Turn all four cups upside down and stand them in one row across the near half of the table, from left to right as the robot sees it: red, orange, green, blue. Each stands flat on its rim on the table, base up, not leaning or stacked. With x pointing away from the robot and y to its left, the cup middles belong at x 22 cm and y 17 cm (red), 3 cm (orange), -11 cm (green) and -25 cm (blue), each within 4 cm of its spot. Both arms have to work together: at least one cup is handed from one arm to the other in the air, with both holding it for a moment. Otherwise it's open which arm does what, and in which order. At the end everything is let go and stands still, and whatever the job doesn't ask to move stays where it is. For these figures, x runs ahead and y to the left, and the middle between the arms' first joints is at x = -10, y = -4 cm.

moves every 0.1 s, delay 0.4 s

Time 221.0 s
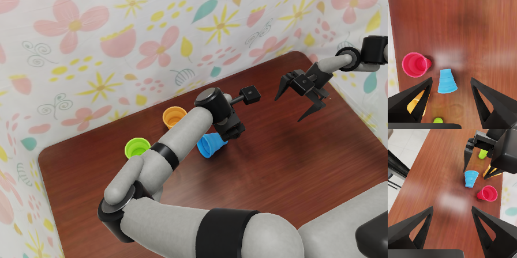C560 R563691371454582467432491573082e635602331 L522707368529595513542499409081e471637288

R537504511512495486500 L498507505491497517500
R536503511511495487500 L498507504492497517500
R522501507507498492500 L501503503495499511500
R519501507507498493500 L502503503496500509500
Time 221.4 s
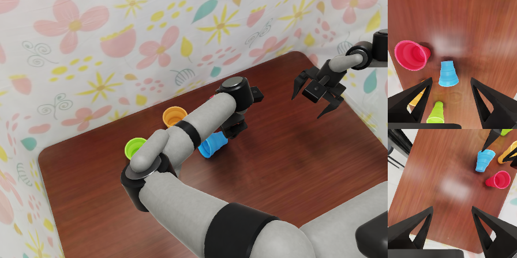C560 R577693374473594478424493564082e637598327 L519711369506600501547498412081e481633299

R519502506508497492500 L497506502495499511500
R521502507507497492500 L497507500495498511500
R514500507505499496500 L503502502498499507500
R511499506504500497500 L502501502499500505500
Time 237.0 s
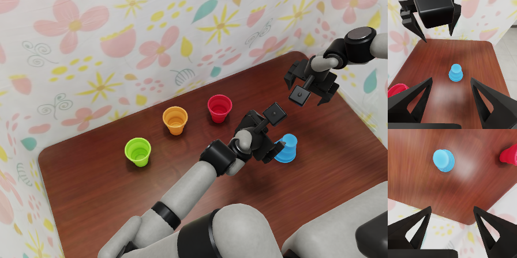C560 R575698389500600501420500560089e628599335 L549696355568558546554504416081e465655264

R466507506499501500500 L471495488495502511500
R465507504 L471494488495502511500
R465507506499501500500 L472496483494503511500
R466507505 L472497485495503510500
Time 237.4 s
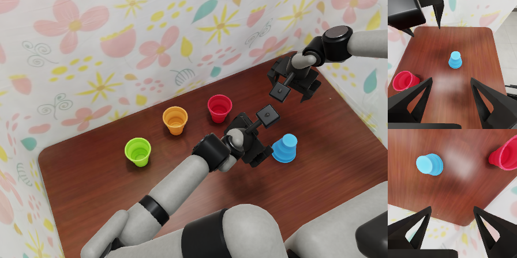C560 R562700393501600502421499562089e621603341 L538695350559571538551504414081e461644263

R466508503498501500500 L471497486495503510500e497464493
R467509505 L469497484495503512500e499461492
R469508505499501500500 L467496488496502512500
R470508503e480518508 L466496489496502511500
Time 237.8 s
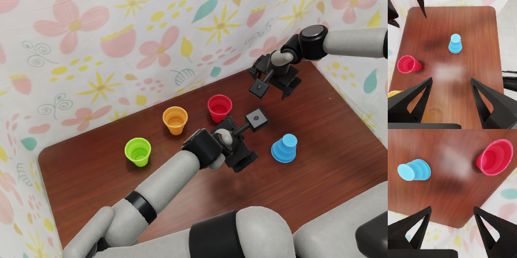C560 R550702397500600502422499563089e612608346 L526695344549582531548504412081e458632260

R471509504499501500500e479519507 L465500485493503511500
R474510504 L466500486494502511500
R476512501 L466498488495502512500e505474493
R475511502499501500500 L466499484494502512500e506473493
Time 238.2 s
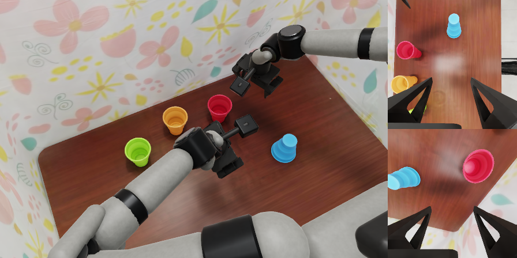C560 R539704400500600502424499565089e603613349 L516694338538590523544504410081e458620257

R477509501 L467496489495502512500
R481510499 L468495491496502512500
R485511499499501500500 L472498488495503511500
R488511499 L473499488495502510500
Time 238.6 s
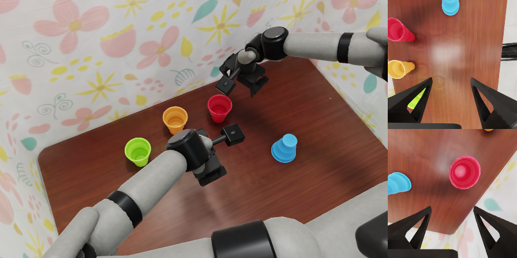C560 R530708403500600502425499566089e596619351 L503696330524596511541501409081e459612254

R491508498 L481497494497501507500
R494507498 L485497495498501504500
R496506498 L486498495498501504500
R497507497 L485499494498500504500
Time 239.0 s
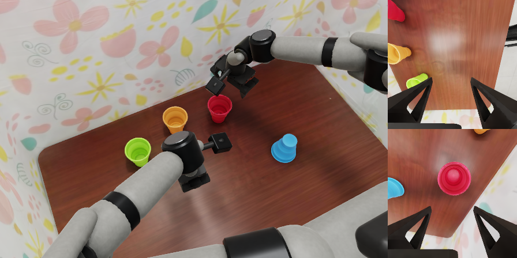C560 R525712404500600502426499568089e590622351 L492696326509599505538501407081e460606252

R496506497499500500500 L490499497
R496505497 L491499497499501502500
R495504498 L493499497e504492499
R496503498 L495498498e504492500
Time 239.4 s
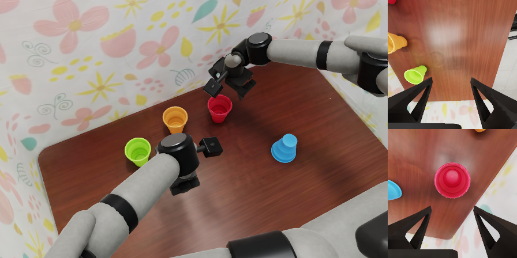C560 R525714404501600501427500568089e588624351 L486696324504600502538500408081e461604250

R497503498500500501500 L495496502500501502500
R496503498 L497497502
R496504497 L497499500
R496503497
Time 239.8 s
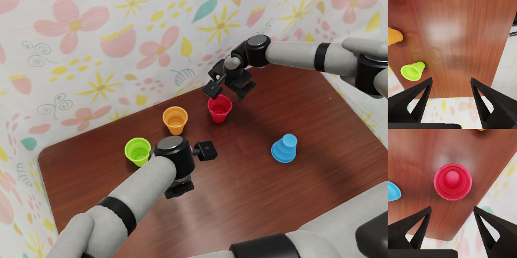C560 R525715404501600501427500569089e588625351 L482696321502600499539499408081e462602249

R496502498 L499498502
R496501498 L500498501
R496501498 L500498502
R495501498 L500499501
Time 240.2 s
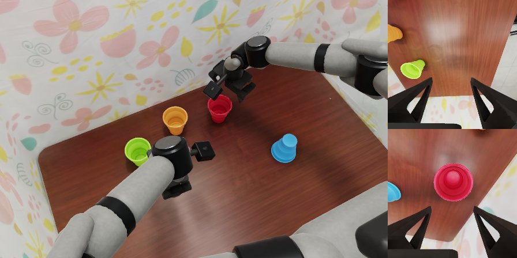C560 R525716404501600500427500569089e587626351 L481696321501600500539500408081e462601249

R496501498
R496500498
R497499500
R498499500
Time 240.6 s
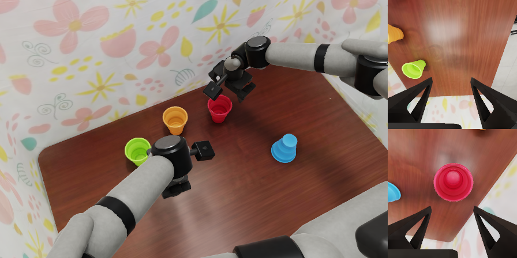C560 R525716404501600501427500569089e587626351 L481696322500600500538500407081e462601249

hold
hold
hold
R500510500 L501500501
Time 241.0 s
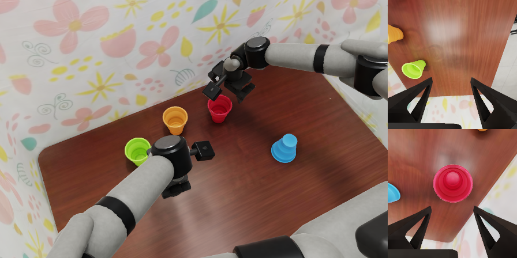C560 R524716403500600501427500569089e587626351 L481696322500600500537500407081e462601249

R500520500 L501500502
R494524493 L501501504
R489521486 L501501505
R482512482 L502502506
R481507481 L503502508
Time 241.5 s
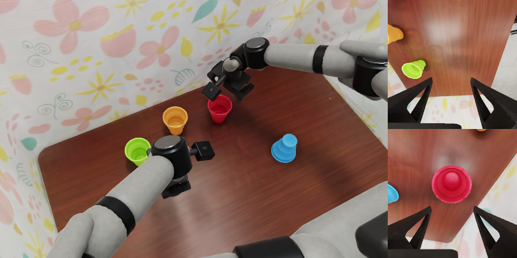C560 R524719404500600501427499569089e586628351 L481696322500600500538500407081e462601249

R487504485 L504502508501500496500
R489502487 L505502508503500492500
R496501494500500500495 L505503507505499488500
R500501497500500500495 L501504507506498486500
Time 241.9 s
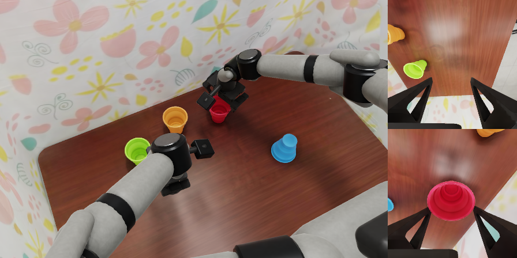C560 R519725399500600501428499569089e583632350 L481696324500600500537500407081e462601250

R500501498499500500490 L500504507506498484500
R501501498499500499490 L501505507506498484500
R501493498496501503490 L501505508506497484500
R500485497494502507490 L502504509507497484500
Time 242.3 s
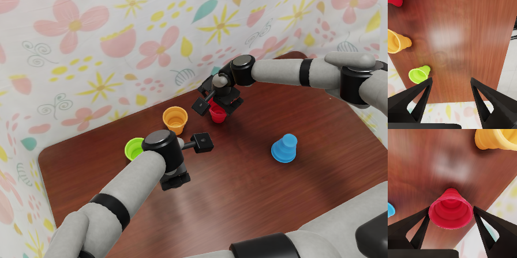C560 R516725396500600501427499568085e582632350 L483695328514599507536501407081e461603249

R497480494491503513495 L502504509507498484500
R501479497489504515495 L502504509506498484500
R500480494489504516495 L502504509506498484500
R498482488489504515505 L502504509506498484500
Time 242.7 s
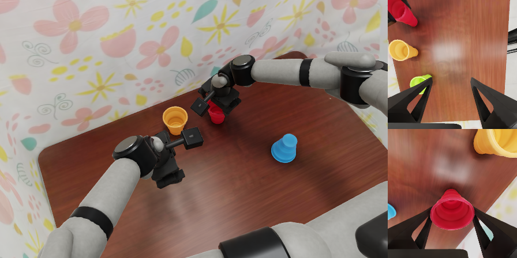C560 R514724393495600496427499569076e584632350 L483696332535592516537502407081e460606246

R496485481488503516500 L502504509506498484500
R494483482488504516500 L503504509506498484500
R495483482488504516500 L506504509506498483500
R494483480488504516500 L507504510505499483500
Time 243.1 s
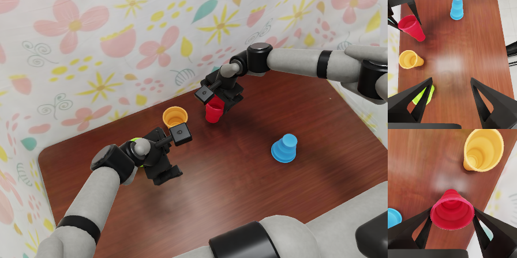C560 R513716390474595482432495573076e593630351 L484696336553581525539503408081e458611246

R493483478488504516500 L507503511505499483500
R493484478488504516500 L507502512506499483500
R493483478489504516500 L508502511507499483500
R494484478489504516500 L509503510506499483500
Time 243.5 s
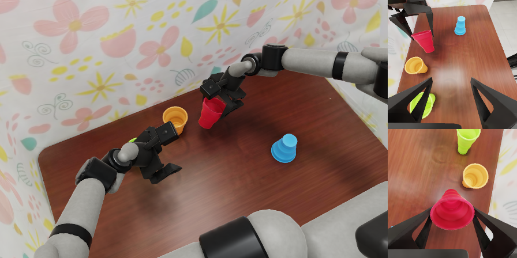C560 R509709382452582468437493577076e602632351 L484696340568565533541503409081e457618247

R494484478488503516500e518517493 L509502510506499483500
R494485480488504516500e516519492 L509501511506500483500
R494487479488504516500 L509500511506500483500
R494489479488503516500 L509499510506499483500
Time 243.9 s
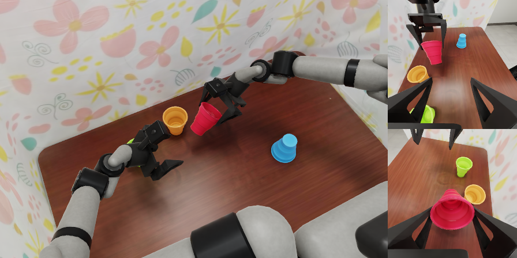C560 R505702372434563459442493581076e609636349 L485696344580546539543502410081e456627250

R497492489493502510500 L508499507504499489500
R497492492493503510500 L508499506504499489500
R497489492492503512500 L507495507505499488500
R497491491493502511500 L507497506504499489500
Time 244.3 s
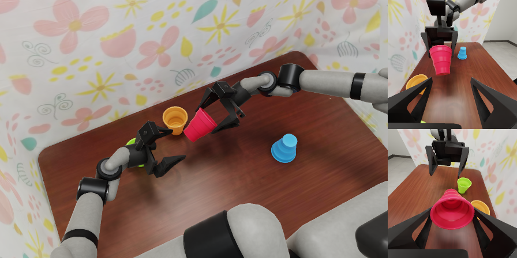C560 R502697363421540453447494585076e614643347 L487695348587524542543502410081e457636253

R499496492493502508500 L509498504502500492500
R498492495494502508500 L508495505502499493500
R497492497495502508500 L507493505502499494500
R498494497496502507500 L507495503502499495500
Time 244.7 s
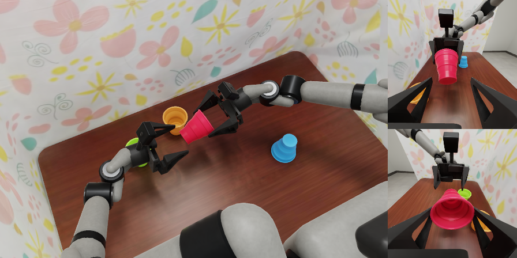C560 R501694359415524452450496587076e616648344 L489694350589510544544501410081e458642254

R499495498496502506500 L506495503502500495500
R499494498495502508500 L507494504501500496500
R498492498494502510500 L508493504
R498494498495501507500 L507495503
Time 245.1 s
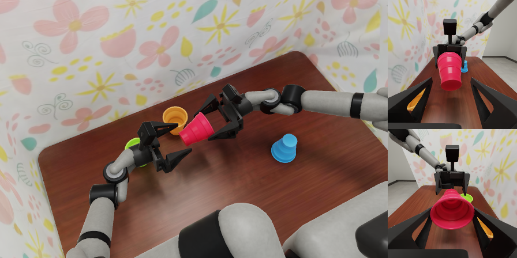C560 R501693358413513453453498588076e617652343 L490693351589505545545500411081e459645255

L504497503
R501498501 L502499502
R501498501 L502499502
R501498501 L502499502
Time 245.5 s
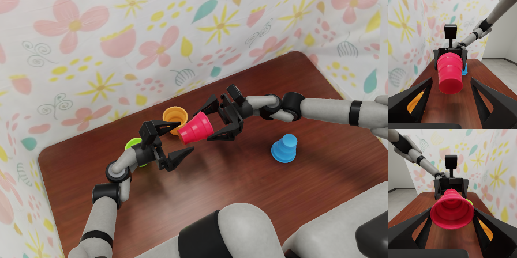C560 R500691357410501456456500590076e617655341 L492691352590501544544501410081e459646255

R501498501 L502499502
hold
hold
hold
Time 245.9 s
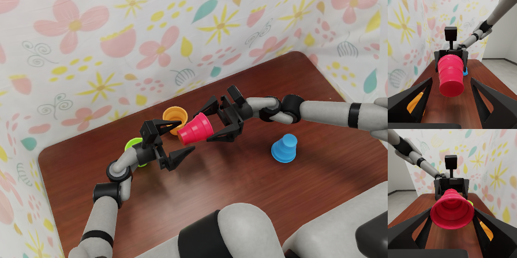C560 R500691357410501456456500590076e617656341 L492691352589501545545501410081e459646255

hold
L500500500500500500495
L500500500500500500495
L500500500500500500490
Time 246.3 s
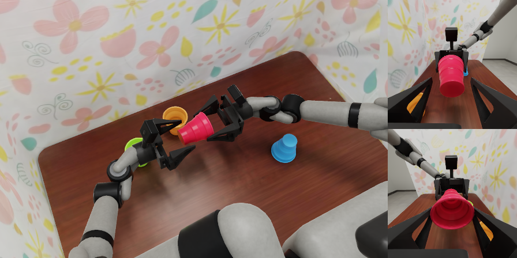C560 R500691357410501456456500590076e617656341 L492690353589501545545500411080e459646255

L500500500500500500490
L500500500500500500490
L500500500500500500490
L500500500500500500490
L500500500500500500490
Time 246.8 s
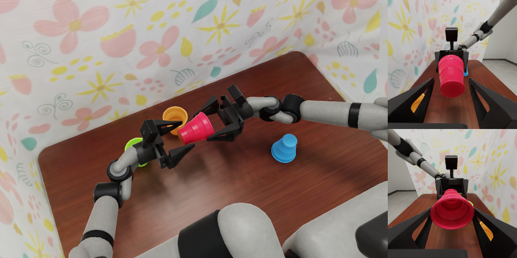C560 R500691357410501455455500590076e617656341 L492690353589501545545500411067e459646255

L500500500500500500490
L499501500500500500490
L499501500500500500495
L500500500500500500495
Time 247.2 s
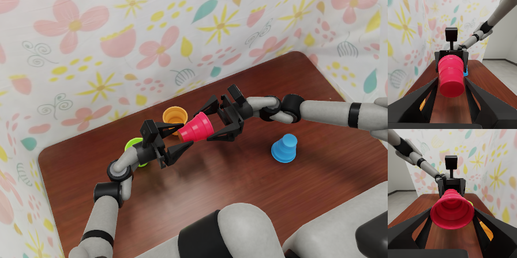C560 R500691357410500456456500590076e617656341 L492690353589501545545500411053e459646255

R500501500500500500515 L501499500501500500495
R500501500500500500515 L500500500500500500505
R506500503500500500511 L493501497498500505500
R513501506 L487501494496500510500
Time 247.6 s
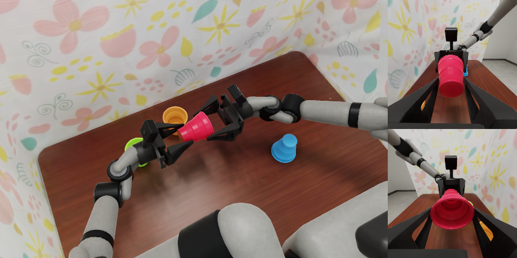C560 R500691357410500456456500590076e617656341 L492690353589501545545500411053e459646255

R518500509 L484502490493500516500
R522501513 L484501488492500519500
R519507511 L486502485491500520500
R516513508 L487504484491500520500
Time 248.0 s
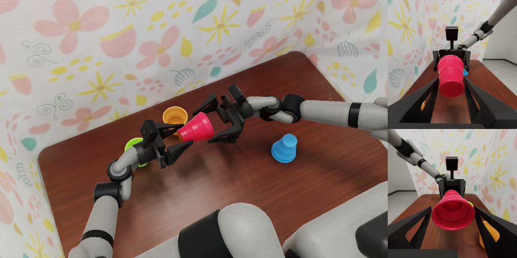C560 R501690357411499455455500589089e618656341 L491691352589506545545499411053e458643254

R512517505 L487505482491500520500
R510518504 L488505482491500520500
R505510504 L488505481491501520500
R502505503 L488505481492501520500
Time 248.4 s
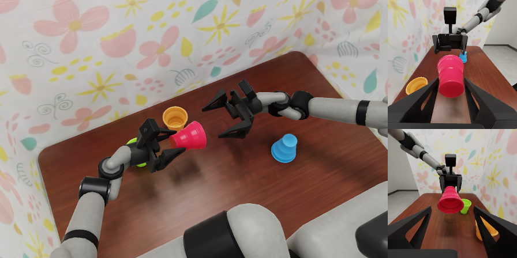C560 R508691360411499455455499589089e620655340 L486693346584534542545499411053e456631250

L489506480492500520500
L490508479491500520500
L490508479491500520500
L489508481492500520500
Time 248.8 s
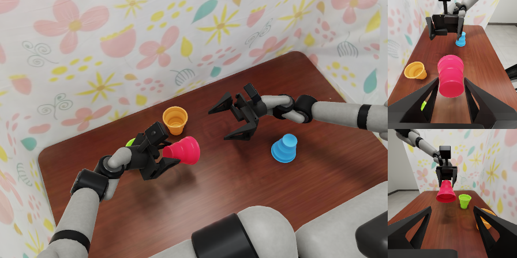C560 R511696362410500455455500590089e621656339 L483697339572560535545499411053e457619246

L491509481492501520500
L491510482492501520500
L492510483492500520500
L493511485492500519500
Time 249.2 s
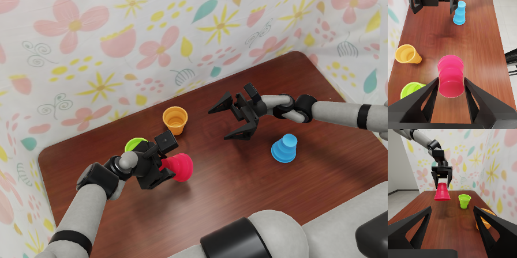C560 R511696362410500456456500590089e621656339 L480701331553581526545499411053e458612243

L495513487492501519500
L498514490492502519500
L500517493492502518500
L500519495492502517500
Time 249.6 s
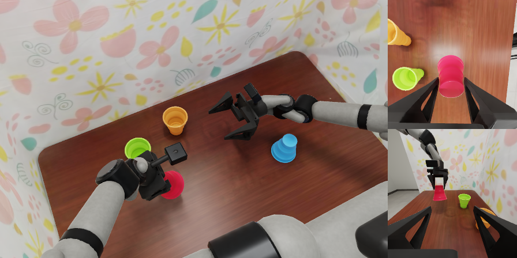C560 R512696362410500456456500590089e621656339 L475707322528595514547499412053e459609243

L502523499496502510500
L502527503500502503500
L498525501
L499521498
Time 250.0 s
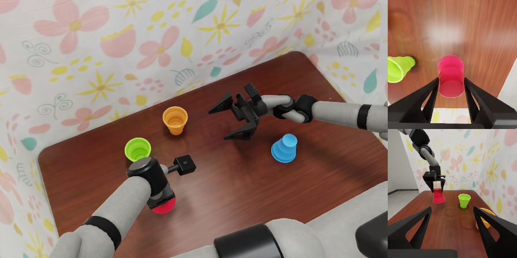C560 R512696362410500456456500590089e621656339 L474714317503600500547499412053e459611249

L502512502
L501508502
L500504502501501501529
L500501503501501501529
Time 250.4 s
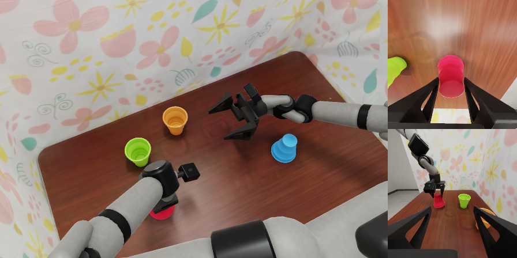C560 R512696362410500456456500590089e621656339 L474723317500600499546499411053e459616254

L499495502500500500520
L500489501
L500478501
L499469502
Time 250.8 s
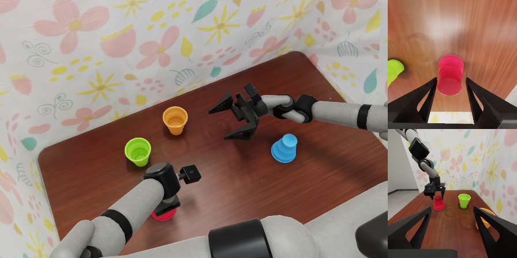C560 R512696362410500456456500590089e621656339 L475725318500600500545500411077e459617254

L497471510500500501510e501488495
L496477519500500501510e500496503
L498483531501500500506
L500489534
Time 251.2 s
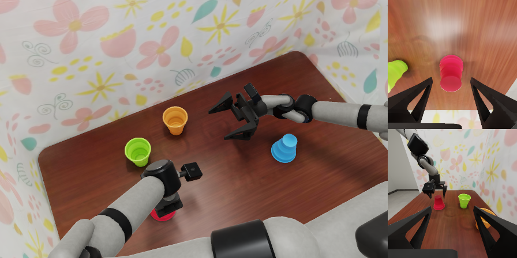C560 R512696362410500456456500590089e621656339 L475718318501600500544500410080e459615254

L498492530
L498494530
L498496533
L499495538
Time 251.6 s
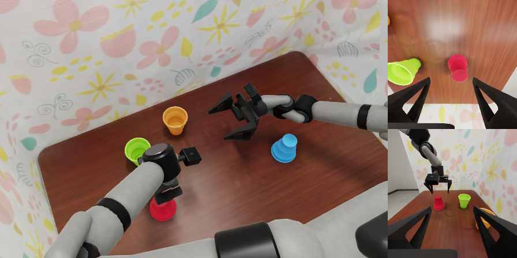C560 R512696362410500456456500590089e621656339 L474711328501600500545500411089e459614257

L501497538
L500498538
L500499540
L502500525
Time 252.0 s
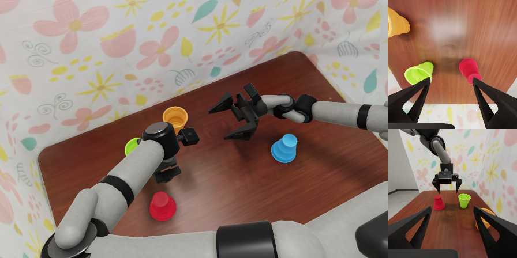C560 R512696362410500456456500590089e621656339 L473710340501600500546500411089e460617266

L504501525
L502503530
L501503538
L505505537
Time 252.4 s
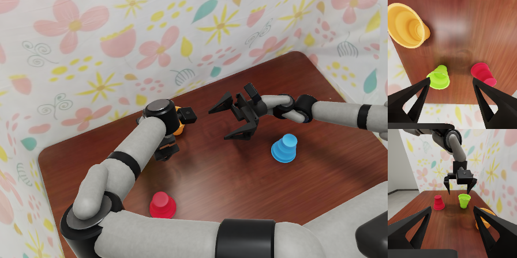C560 R512696362410500456456500590089e621656339 L472708354499600501547501411089e463620276

L505508533
L503508527
L504505515
L504505511
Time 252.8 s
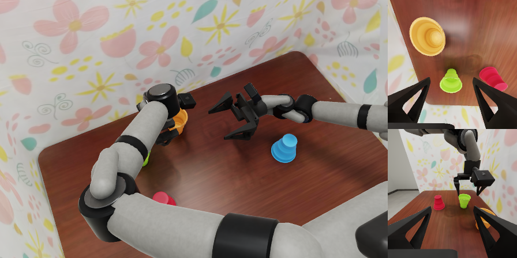C560 R512696362410500456456500590089e621656339 L471709367499600501546501411089e468624285

L501507512
L500508513
L503507510
L504505506
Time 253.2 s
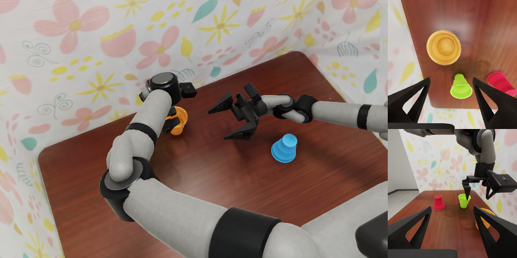C560 R512696362410500456456500590089e621656339 L472711375499600501546501411089e473627292

L503506502
L501507500
L500508499
L500507500
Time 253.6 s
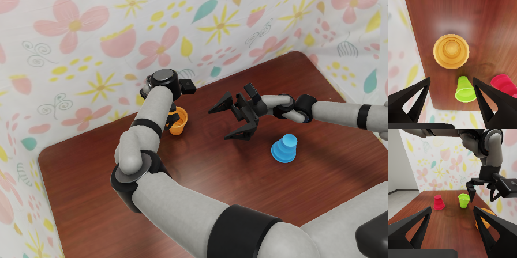C560 R512696362410500456456500590089e621656339 L471713379499600501546501411089e475629295

L500507501
L500507501
L500505501
L500502501
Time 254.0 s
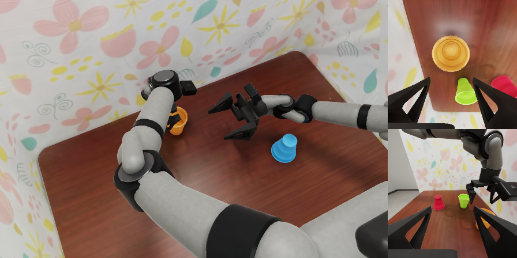C560 R512696362410500456456500590089e621656339 L472715379500600500546500411089e476631296

hold
hold
hold
hold
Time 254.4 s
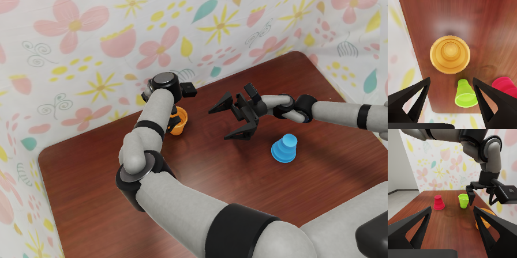C560 R512696362410500456456500590089e621656339 L472717378500600499546499411089e476631296

hold
hold
hold
hold
hold
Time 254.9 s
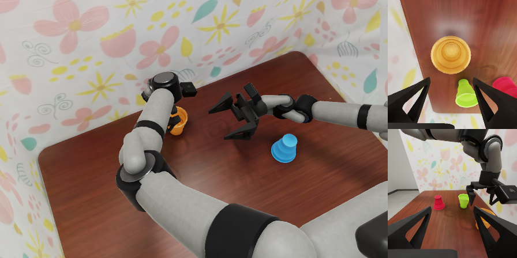C560 R512696362410500456456500590089e621656339 L472717379500600500546500411089e477632297

R499500500500500499495 L500510501
R499499499500500499495 L500520502
R499499499500500500493 L508524503
R499500499 L517521505
R498500499 L525511511
R498499499 L527505514
R498499499 L520502510
R498499499 L512501505
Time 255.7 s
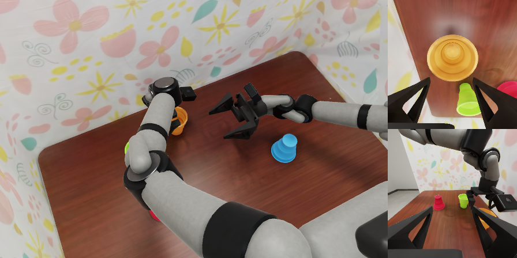C560 R512696362410500456456500590081e621656339 L473725380499600499546500411089e480636299

R497499499 L503501501499499501495
R497499499 L498501499499499501495
R497499499 L499500499499499500490
R497500499 L499500499500499500490
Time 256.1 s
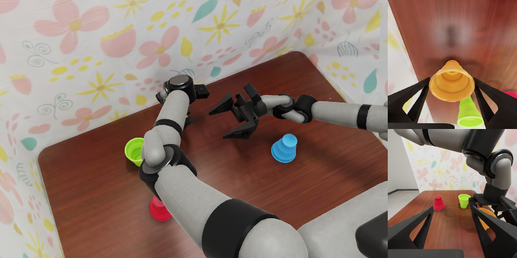C560 R511696362410500455455500590081e621656339 L482726385501600500544500410089e485638303

R497499499 L500492499502499496490
R496499499 L501484499504500491490
R496499499 L498479495507499486495
R496499499 L494480491509499483495
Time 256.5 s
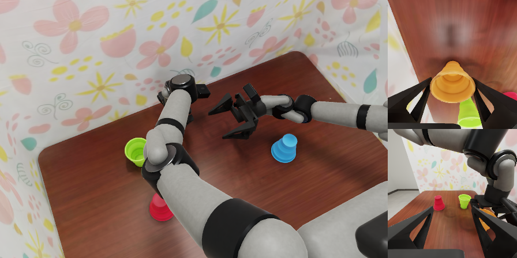C560 R511696362411500455455499589081e620657339 L481726385500600500544500410077e484638302

R497499499 L494481485509499482495
R497499498 L496484481509499482505
R497499498 L499487476508499482500
R496499497 L500485476509499481500
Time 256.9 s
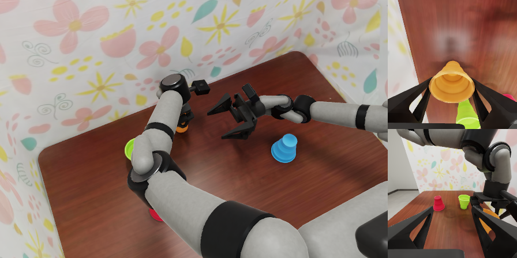C560 R510695362411500455455500589081e620657339 L484719384518598509544500410076e477637296

R496499498 L501484474509499481500
R496499497 L501485473509499482500
R496499498 L502486472508500482500
R495499498 L502485472508500481500
